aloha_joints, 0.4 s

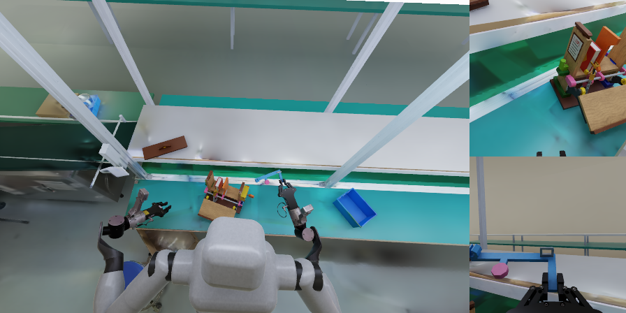R joints -38 31 8 -122 36 -24 16, 384 -217 308, 86 40 32, 44 -90 -4, 12. L joints 55 40 -51 -117 -32 30 -61, 268 364 164, 56 -54 -62, -58 -80 17, 24. Camera 12 8 1196, 49 1 -87, 6 -100 2
[0.958, 0.692, -0.885, -2.050, -0.566, 0.531, -1.069, 0.34, -0.667, 0.534, 0.136, -2.136, 0.631, -0.426, 0.272, 0.17]

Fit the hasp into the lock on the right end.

[0.958, 0.692, -0.885, -2.050, -0.566, 0.531, -1.069, 0.36, -0.877, 0.515, 0.024, -2.055, 0.453, -0.589, 0.455, 0.00]
